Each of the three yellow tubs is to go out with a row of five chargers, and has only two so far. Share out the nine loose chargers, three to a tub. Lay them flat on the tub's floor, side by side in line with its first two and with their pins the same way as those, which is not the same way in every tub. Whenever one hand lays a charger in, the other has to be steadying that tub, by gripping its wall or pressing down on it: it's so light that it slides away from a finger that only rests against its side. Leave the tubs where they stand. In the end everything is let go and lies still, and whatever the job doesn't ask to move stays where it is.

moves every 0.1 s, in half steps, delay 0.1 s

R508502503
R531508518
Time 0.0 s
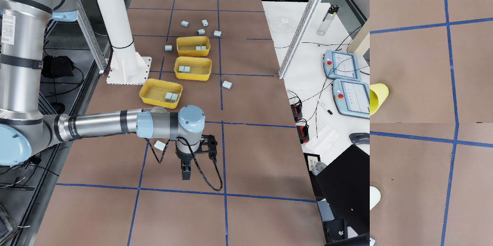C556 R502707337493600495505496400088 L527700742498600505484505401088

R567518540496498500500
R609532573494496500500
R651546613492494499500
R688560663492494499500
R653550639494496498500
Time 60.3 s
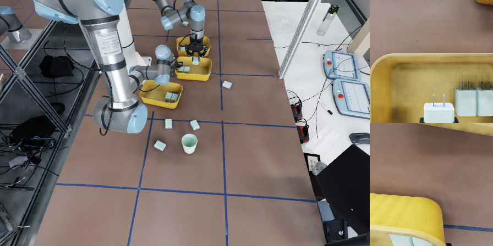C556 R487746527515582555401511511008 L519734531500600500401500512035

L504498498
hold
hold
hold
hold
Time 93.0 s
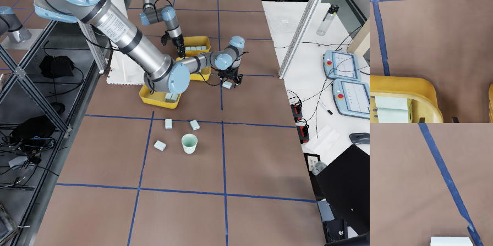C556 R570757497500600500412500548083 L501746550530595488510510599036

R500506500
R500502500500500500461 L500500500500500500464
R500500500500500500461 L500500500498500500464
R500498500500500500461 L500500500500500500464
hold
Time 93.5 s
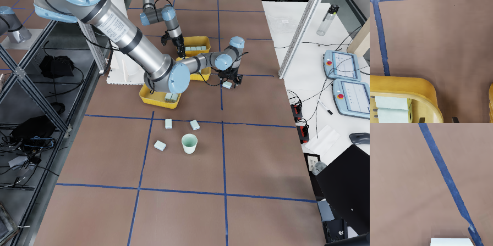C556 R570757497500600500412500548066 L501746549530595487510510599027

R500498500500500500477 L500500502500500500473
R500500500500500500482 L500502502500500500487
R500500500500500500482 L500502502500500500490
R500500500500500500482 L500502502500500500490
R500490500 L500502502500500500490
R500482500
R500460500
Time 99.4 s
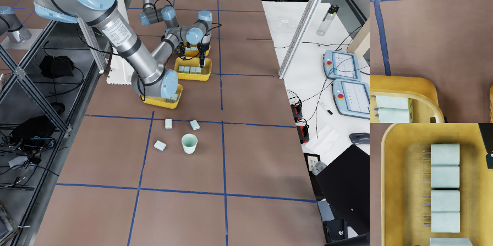C556 R529741527499600500510500599062 L501746549530595487510511599010

R526536496
R524536497
R524536497
R520538495
R516540497
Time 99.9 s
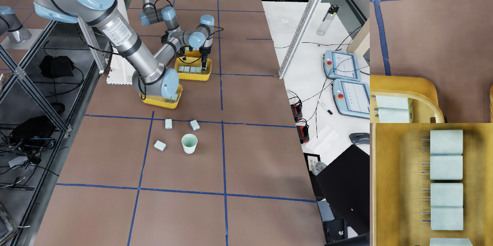C556 R533746527499600500510500599062 L501746549530595487510511599010

R512540497
R506542498
R502540498
R496540500
R496532500
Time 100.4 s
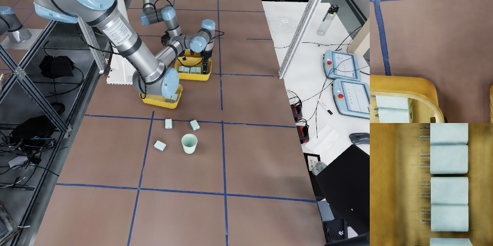C556 R534752526500600500510500599062 L501746549530595487510511599010

R496528500
R496520500
R496516500
R498510500500502498514
R498506500500502498508
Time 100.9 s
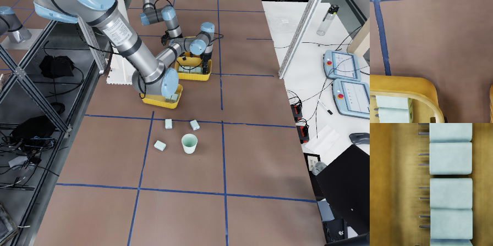C556 R533756526500600500510500599062 L501746549530595487510511599010

R498504500500502500508
R498504498498500500508
R498492498
R498482498
R500458498
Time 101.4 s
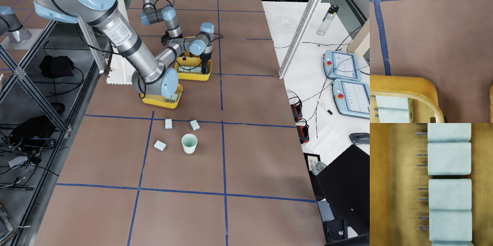C556 R533756526500600499511501599070 L501746549530595487510511599010

R500434502
R502402500
R504378498
R496374460500500500508
R487374421500500500508
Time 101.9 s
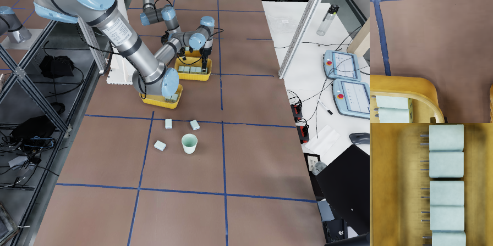C556 R533743527500600499511501599070 L501746549530595487510511599010

R481380387502500500508
R475384363502500500508
R479412389
R485440421
R491464454
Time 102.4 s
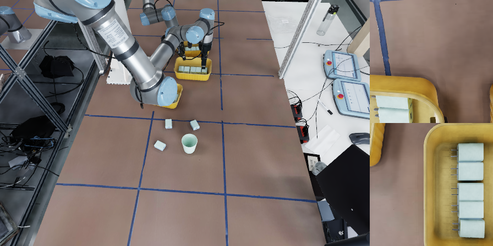C556 R530728511500600500511500599078 L501746549530595487510511599010

R497482476
R501490488
R502494494
R502496496
hold
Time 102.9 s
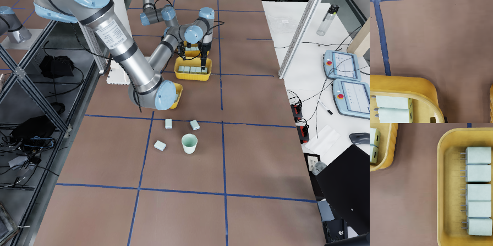C556 R529725508500600500511500599078 L501746549530595487510511599010

hold
hold
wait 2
L500500502500500500526
L500500502500500500526
L500500502500500500526
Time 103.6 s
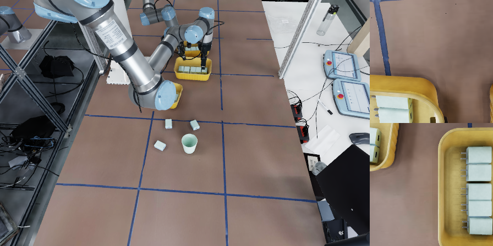C556 R529725507500600500511500599078 L501746549530595487510511599010

L500500502500500500526
L500486500500500500521
L500474498500500500507
L500446498
L500422498
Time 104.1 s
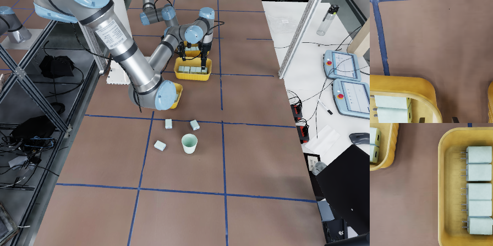C556 R529725508500600500511500599078 L501745550530595488510510599036

L498406460504516498500
L495396422510532495500
L495416424518558493500
L496440438523578491500
L498464462527592488500
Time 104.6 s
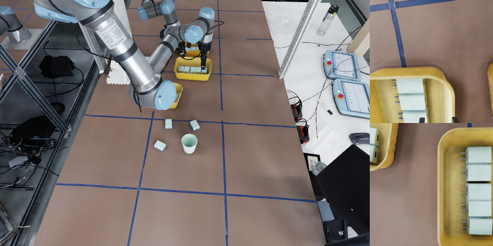C556 R529725508500600500511500599078 L500732543530595488525505597036

L499480478531600486500
L499488488523578489500
L500492492516554493500
L500494494508532496500
L500496494504516498500
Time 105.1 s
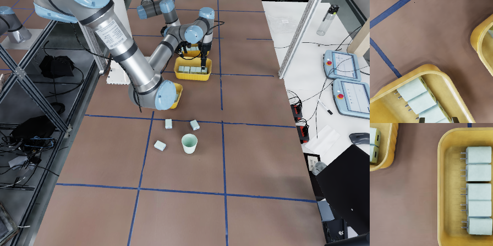C556 R529725508500600500511500599078 L500730541530595488560492580036

L500496496502508500500
L500496496
L500496496
L500496498
hold
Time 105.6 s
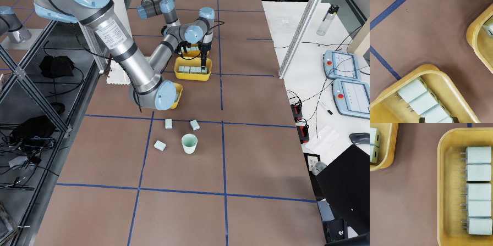C556 R529725508500600500511500599078 L500730541529595488564490576036

R503508480498498500500
R506530430498488500500
R509560355498476500500
R508584271500460500500
R506572299500466500500
R492578246500456500500
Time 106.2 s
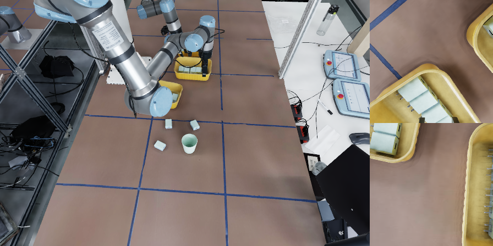C556 R530733490500600499500501600078 L500729540529595488564490576036

R490554306500466500500
R473556257500458500500
R455550224502452500500
R460538272502460500500
R447528261502458500500
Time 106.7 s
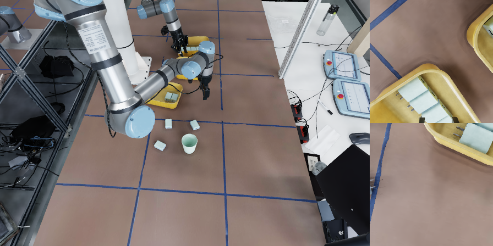C556 R527742454500600499478501598078 L500729540529595488564490576036

R440518281502462500500
R447510317500468500500
R460506370500476500500
R473502422500486500500
R485500459500492500500
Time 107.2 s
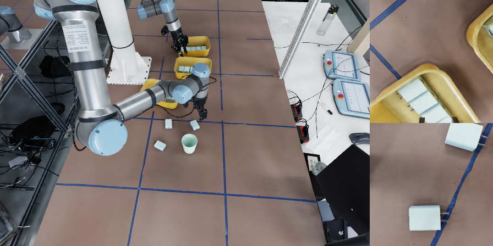C556 R520744427500600500462500593078 L500730540529595488564490576036

R493500480
R497498490
R500498494
hold
hold
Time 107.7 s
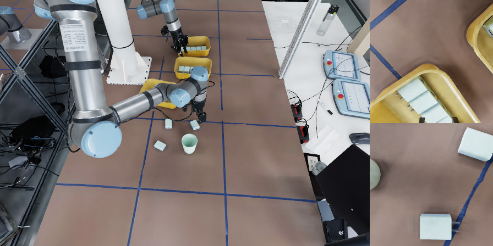C556 R519744424500600500460500592078 L500730541529595488564490576036

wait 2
L500504492498502500500
L498514468498510504500
L496526432495524508500
L493536388491540513500
L492542346487556517500
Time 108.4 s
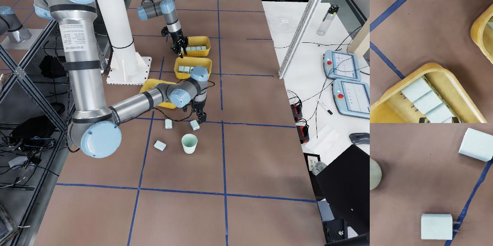C556 R519744424500600500460500592078 L499732536526595485568493573036

L492544312483570519500
L491538288477582519500
L490526274473592518500
L488510270467600514500
L486492278463602510500
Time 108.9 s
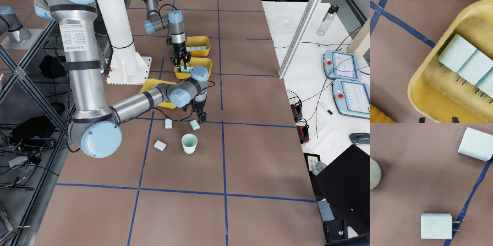C556 R519744424500600500461500592078 L498738506507595468591507540036

L487476294460600506500
L487464318460594502500
L488458346462584500500
L490458378466570498500
L495464414474552498500
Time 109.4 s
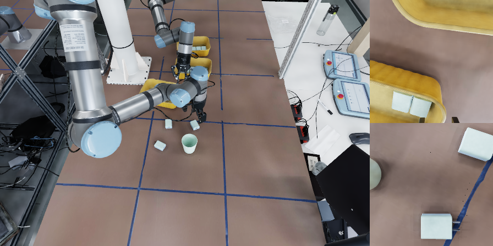C556 R519744424500600500461500592078 L495735478484586452599513490036

L497472446482534497500
L500482470490520499500
L501488484494510498500
L501492492
L502494494
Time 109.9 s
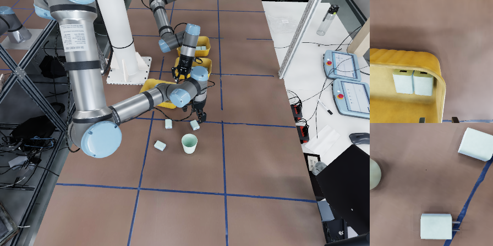C556 R519744424500600500461500592078 L495732472478583449596511475036

L502496496
L502496498
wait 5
R496510498 L500510500
R490518495 L500522500
R490520495 L500522500
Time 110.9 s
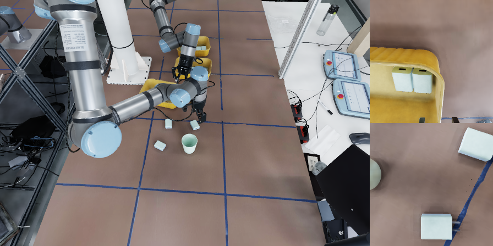C556 R518745424500600500460500592078 L495732471478582448596510475036

R488524493 L500530500
R486526493 L498532498
R488524493 L496532498
R488526493 L494532498
R490526495 L494530500
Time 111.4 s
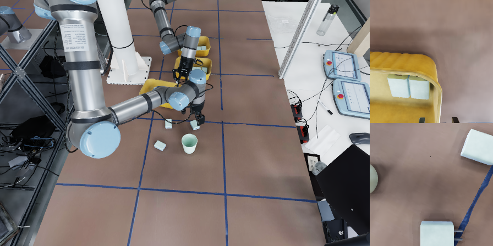C556 R516748423500600500460500592078 L496736471478583448596510475036

R492526495 L494530500
R494522496 L494526500
R496520496 L496524498
R496520498 L496524498
R498518498 L496522498
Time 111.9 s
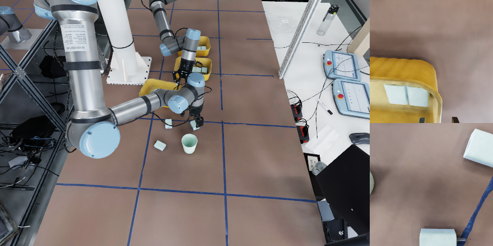C556 R515752422500600500460500592078 L496740471478583448596510475036

R498518500 L494522498
R498516500 L494520500
R500514500 L494518500
R500512502 L494516500
R500512502 L496514498
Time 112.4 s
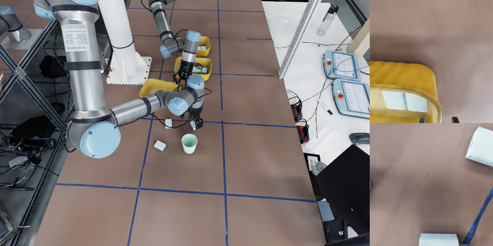C556 R515754422500600499460500592078 L496742471478583448596510475036

R500510502 L496514498
R500510502 L496514498
R500510502 L494512498
R500508502 L494512500
R500508502 L494512500
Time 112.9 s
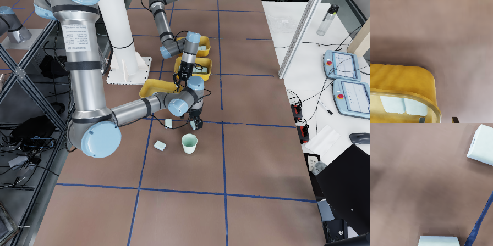C556 R515756422500600499460500592078 L496743471478583448596510475036

R502508502 L494512500
R502508502 L496512498
R502508502 L496512498
R500508502 L496512498
R500506502 L494510498
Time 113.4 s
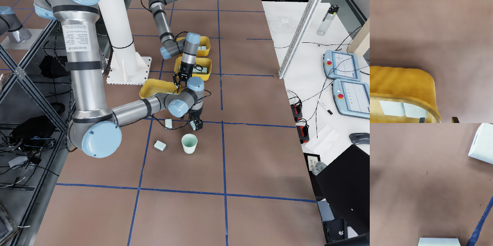C556 R515757422500600499460500592078 L496745471478583448596510475036

R500504502 L494508500
R500502502500502500466 L494506500500500502464
R500498502500502500466 L494504500500500502464
R500498502500502500466 L494504500500500502464
R500498502 L496502498
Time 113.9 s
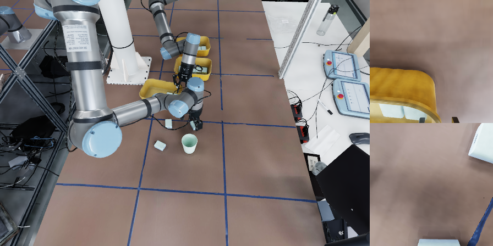C556 R515758422500600500461500592062 L495745471478582448596510475027

R500498502500500500482 L496502498500500500473
R500498502500500500482 L498502498500500500487
R500498502500500500482 L498500500500500500493
L500500500500500500493
L500500502500500500493
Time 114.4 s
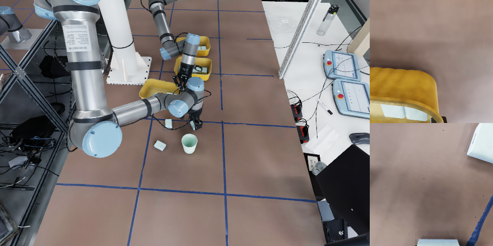C556 R515757422500600499461500592062 L495746471477582448596511475008

R500490500
R500482500
R500462500
R502442496
R479428521
R455418545
R434412568
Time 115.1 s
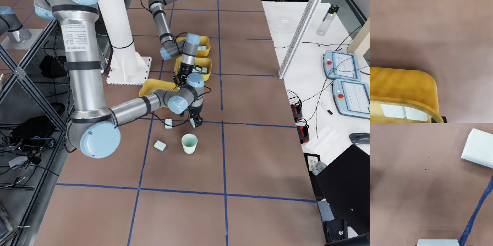C556 R514750424500600500461500592062 L495745471477582448596511475008

R419410585
R412408592500482500490
R408408596500466500490
R428430573500428500490
R449452549500398500490
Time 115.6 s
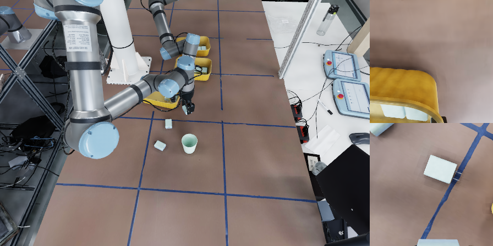C556 R502736437500600500453500588062 L495746471477582448596511475008

R472474526500374500490
R485488511500358500490
R492496504500350500490
R496498500500346500490
R498500500500344500490
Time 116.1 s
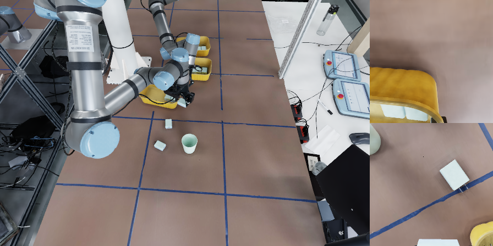C556 R498733441500600500411500545062 L495746471477582448596511475008

R500500500500344500490
R500500500500382500490
R500500498500420500490
R502500498500454500490
R502500498500478500490
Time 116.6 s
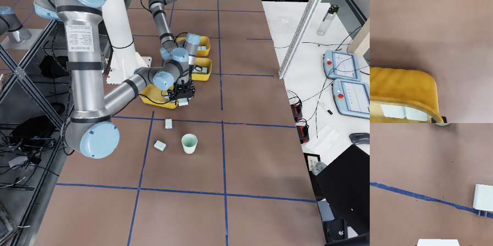C556 R498733441500600500403500475062 L495746471477582448596511475008

R502500498500490500490
R498502504500490500490
R485506521500480500490
R467510544500464500490
R444516572498444500490
